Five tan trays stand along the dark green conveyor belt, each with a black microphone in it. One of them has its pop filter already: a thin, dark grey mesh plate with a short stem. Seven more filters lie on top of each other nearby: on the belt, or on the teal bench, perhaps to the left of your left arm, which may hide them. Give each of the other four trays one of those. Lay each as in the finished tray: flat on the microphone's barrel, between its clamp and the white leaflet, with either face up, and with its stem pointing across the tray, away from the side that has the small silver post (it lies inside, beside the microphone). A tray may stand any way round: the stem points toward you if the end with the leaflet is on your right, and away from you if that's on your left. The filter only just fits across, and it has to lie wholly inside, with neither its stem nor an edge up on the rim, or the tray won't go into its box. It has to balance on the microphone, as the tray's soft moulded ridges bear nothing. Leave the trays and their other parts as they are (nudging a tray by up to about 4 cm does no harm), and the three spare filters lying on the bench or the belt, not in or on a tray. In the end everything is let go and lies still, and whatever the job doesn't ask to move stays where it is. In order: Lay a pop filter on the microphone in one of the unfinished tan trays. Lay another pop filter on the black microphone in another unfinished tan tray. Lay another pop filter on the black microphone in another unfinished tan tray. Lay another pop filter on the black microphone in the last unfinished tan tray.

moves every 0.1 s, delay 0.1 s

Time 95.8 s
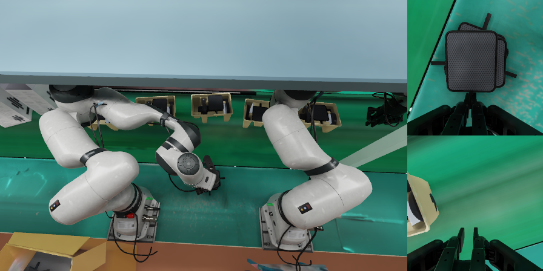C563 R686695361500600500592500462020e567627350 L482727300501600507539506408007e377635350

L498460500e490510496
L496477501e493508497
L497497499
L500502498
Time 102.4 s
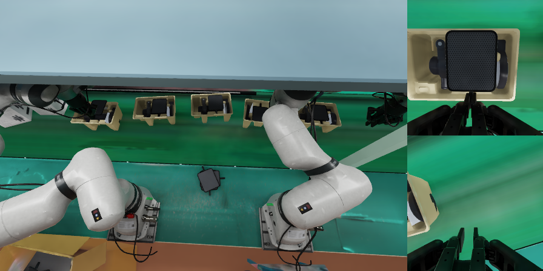C563 R686695361500600500592500462020e567627350 L350701377500600499600500496007e337624259

L500519502
L499514501
L500511502
L500507501e501496500
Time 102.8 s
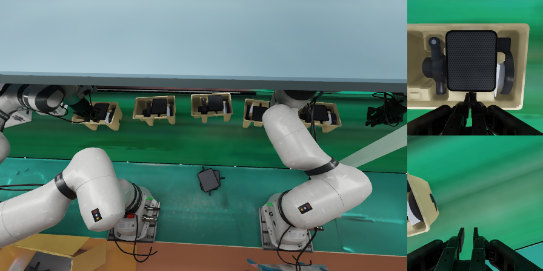C563 R686695361500600500592500462020e567627350 L350707377500600500600500496007e336625259

L500505501e501495500
L499502501501500500514
L500500500500500500513
L501500500500500500512
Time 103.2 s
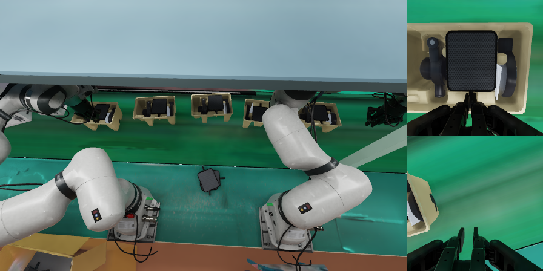C563 R686695361500600500592500462020e567627350 L350708378500600500600500496017e336625259

hold
hold
hold
L500493500
L500486500
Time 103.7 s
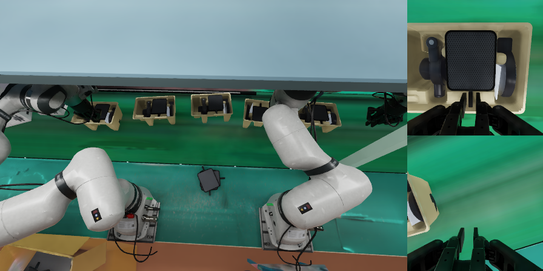C563 R686695361500600500592500462020e567627350 L350708378500600501600500496020e336624259

L500472499
L499464498
L499469498
L499479498
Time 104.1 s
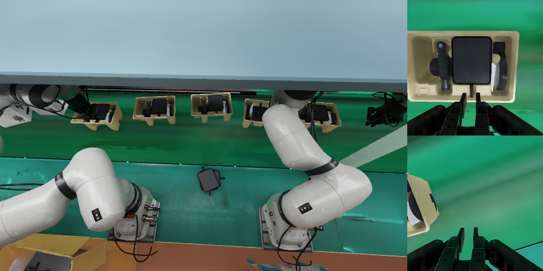C563 R686695361500600500592500462020e567627350 L350695378499600501600501496020e337621259

L500493499
L500497499
L500500499
hold
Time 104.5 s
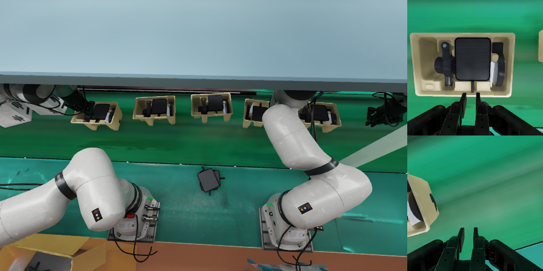C563 R686695361500600500592500462020e567627350 L350693378500600500600500496020e338619258

hold
hold
hold
hold
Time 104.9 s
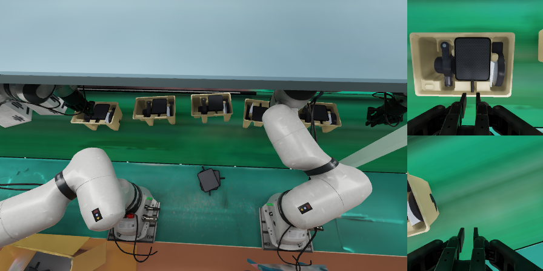C563 R686695361500600500592500462020e567627350 L350693377500600500600500496020e338619258

hold
hold
hold
hold
